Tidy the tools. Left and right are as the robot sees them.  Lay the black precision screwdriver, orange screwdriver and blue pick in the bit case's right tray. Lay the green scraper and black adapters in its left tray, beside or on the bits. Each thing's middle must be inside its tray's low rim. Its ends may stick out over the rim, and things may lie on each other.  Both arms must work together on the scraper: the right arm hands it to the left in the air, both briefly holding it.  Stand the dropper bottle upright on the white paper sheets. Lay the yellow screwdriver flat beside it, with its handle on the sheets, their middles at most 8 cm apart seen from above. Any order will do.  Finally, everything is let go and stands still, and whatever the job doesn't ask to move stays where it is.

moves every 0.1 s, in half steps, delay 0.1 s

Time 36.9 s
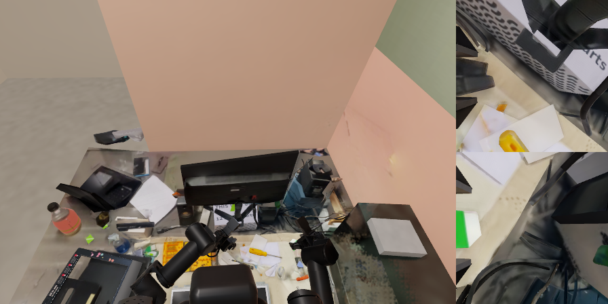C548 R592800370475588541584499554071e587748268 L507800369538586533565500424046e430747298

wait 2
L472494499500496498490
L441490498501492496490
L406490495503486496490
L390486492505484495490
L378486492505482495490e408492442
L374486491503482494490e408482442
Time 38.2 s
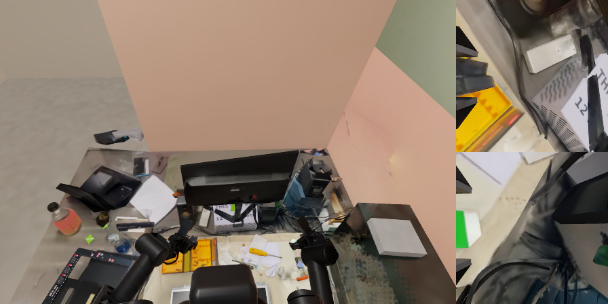C548 R592800370475588541584499554071e587748268 L454794367531583546584499445046e398742276

L382498491495480505490
L410512491495484505490
L435524491495488503490e473478481
L465532492498494502490e480482489
L481540495
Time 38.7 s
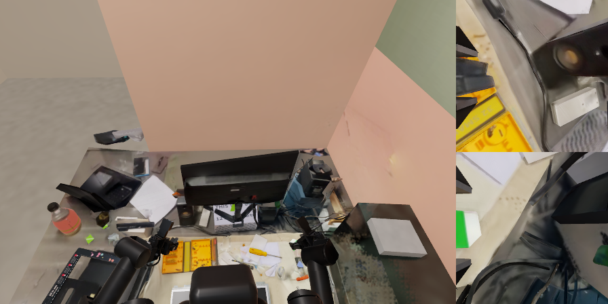C548 R592800370475588541584499554071e587748268 L430796366521586547591501458046e391737269

L499538492
L501530494
L501518496
L501510496
L501506496498500500514
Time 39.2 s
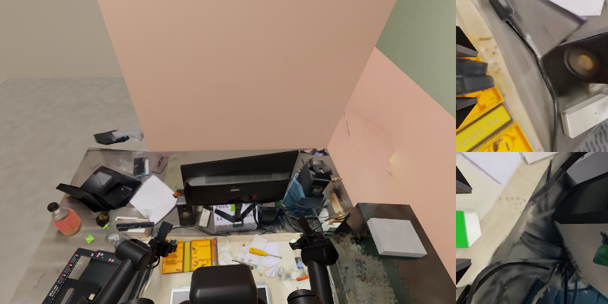C548 R592800370475588541584499554071e587748268 L430802365521586546591501458046e390737268

L501504496498500500511
L503502496500500500509
hold
hold
hold
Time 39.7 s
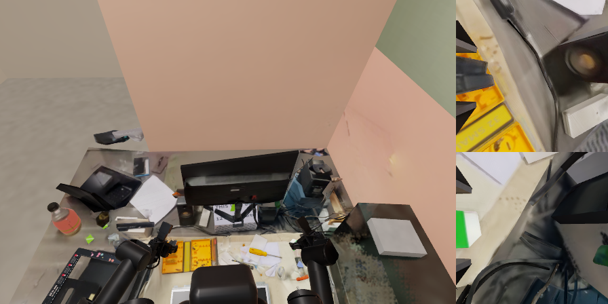C548 R592800370475588541584499554071e587748268 L430802365521586546591500458055e390737268

hold
L500476500
L500452500
L499448504
L499454506
L499474504
L499490504e493492505
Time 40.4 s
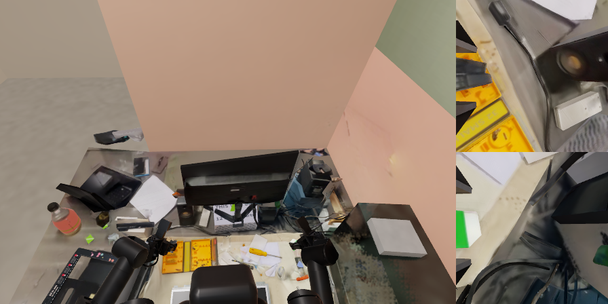C548 R592800370475588541584499554071e587748268 L430793364521586546591500458055e390736269

Le493492503
hold
hold
hold
R501514506
R500526512
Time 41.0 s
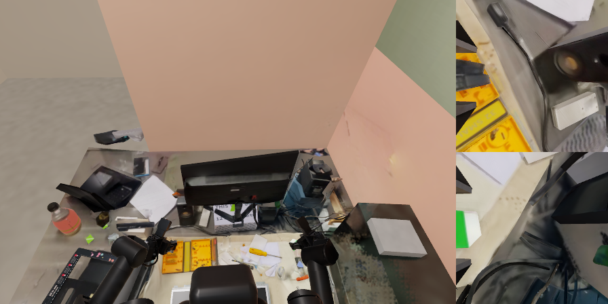C548 R592801371475588541584499554071e586748269 L430792365521586546591501458055e389735269

R498536514498502500500
R497540516
R496538512
R497532506
R498522502
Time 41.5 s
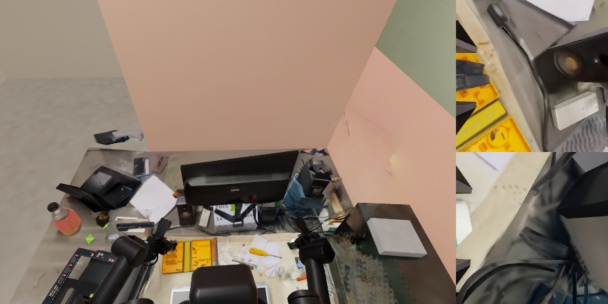C548 R592810374475588540584499553071e584749272 L430792365521586546591501458055e389735269

R500514500
R500506500500502502460
R500502500500502500460
R502500500500500500460
R502502498500500500460
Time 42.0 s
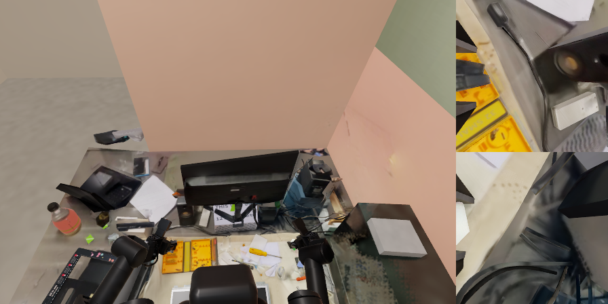C548 R591811374475588541585500553050e583749272 L430792365521586546591501458055e389735269

R503500496500502500460
R503502496500502500460
R503486496
R502470498
R502454500
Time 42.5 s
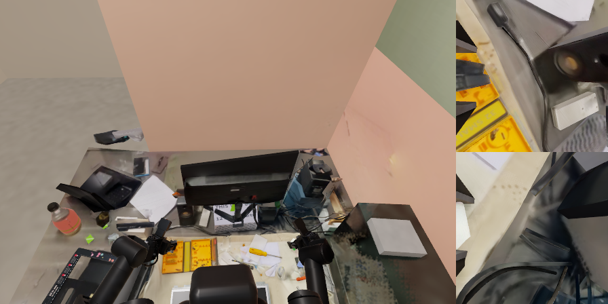C548 R591809374475588541585500553050e584749272 L430792365521586546591501458055e389735269

R504448501
R502460500
R502472500
R500488498
R502496498
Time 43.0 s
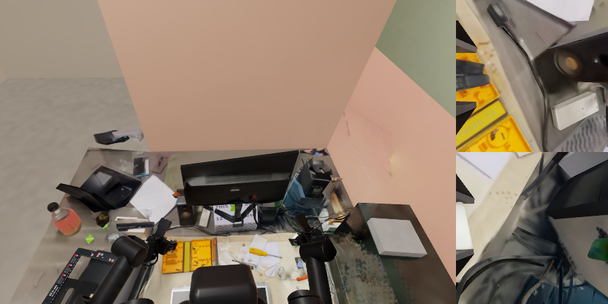C548 R591800374475588541585500553050e586748272 L430792365521586546591501458055e388735269

hold
hold
R475490494494496509490 L515488494511506498500
R449480492489492520490 L532478489521514497500
R422470493487488530490 L551472476527522496508
R406464493484486536490 L562466470533528495508
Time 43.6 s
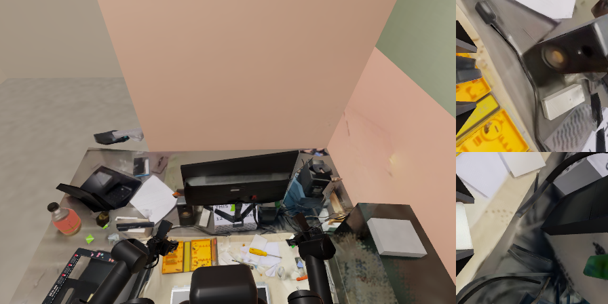C548 R584798372464587534582513556050e587748274 L434788365525580555588505453056e386733265

R396462491481486539490 L569464463537530496511
R394460491481486541490 L570464459537530496507
R394460489481484543490 L572468457535532494508
R392462488481484543490 L572470459537532494505
R392462488481486543490 L571474461537530496500
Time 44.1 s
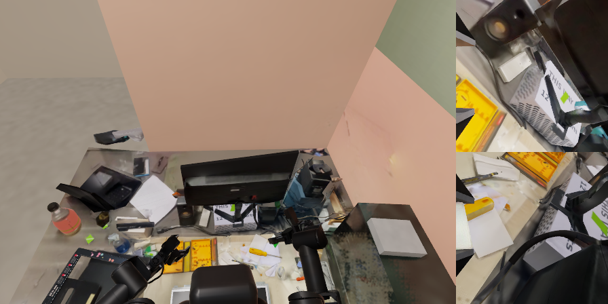C548 R554787367427567510559555560050e585747284 L453774358547551572572526435071e380724252

R389462488479486543490e490494539 L569478461535528496500
R389464488479486543490e488494537 L569478465537530494500
R397468487481486541490 L566480466537530494500
R389468484478488545490 L559482471533526495500
R385470483478490545490 L553480476531522497500
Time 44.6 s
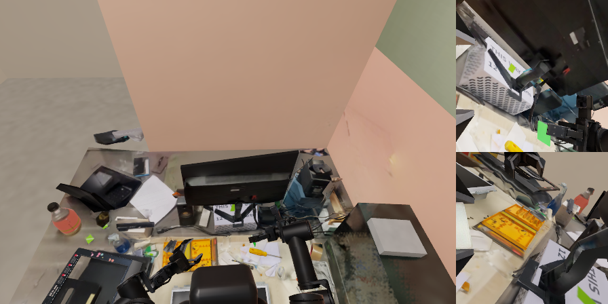C548 R525777363406532490522583551050e577747292 L471767350568522570555547431071e381726249

R385470485478490545490e453504527 L537486486521514497500
R385470483478488545490e455500527 L521492493512508498500
R391474484481488541490 L511496498506504499500
R385470483480488545490
R397472485481490541490
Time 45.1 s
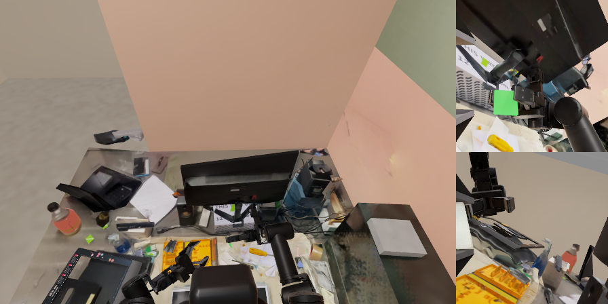C548 R495769359403488478481592535050e564748298 L476765348574514566550554433071e384729250

R411476487482492534490e451490526
R500500500500500500490
R500500500500500500490
R512506504
R510504502
